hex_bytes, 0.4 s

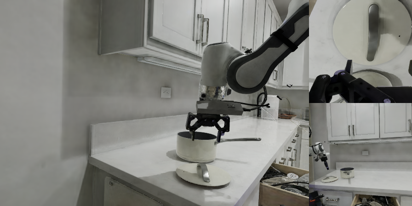R 195 165 697, 2 96 27, -100 0 7, 87. Camera 308, 0 5 100, 100 -4 0

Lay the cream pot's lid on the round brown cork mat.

800800800800800800006
